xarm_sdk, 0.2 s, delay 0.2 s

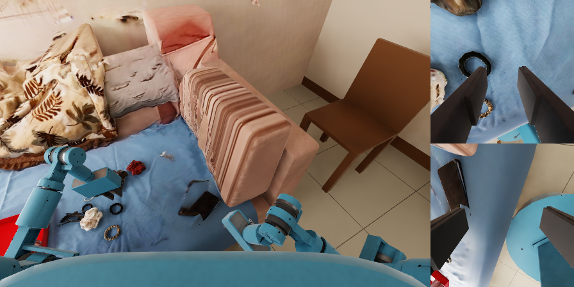R 310 -79 120, 32 18 -93, -68 -64 -36, 72. L 483 401 78, 8 -26 -96, 22 -94 27, 31. Base. Camera 60 -1 859, 68 -1 -74, -1 -100 1
right.set_servo_cartesian([310.0, -79.0, 120.3, -159.1, -4.7, -48.3])
right.set_gripper_position(850)
left.set_servo_cartesian([483.1, 400.9, 78.3, 164.3, -1.0, 13.3])
left.set_gripper_position(368)
base.move(0.0, 0.0, 0.0)

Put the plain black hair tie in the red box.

right.set_servo_cartesian([310.0, -79.0, 120.4, -159.0, -4.7, -48.4])
left.set_servo_cartesian([452.2, 441.6, 49.5, 177.9, -0.2, 35.4])
left.set_gripper_position(350)
base.move(0.1, 0.2, 0.0)
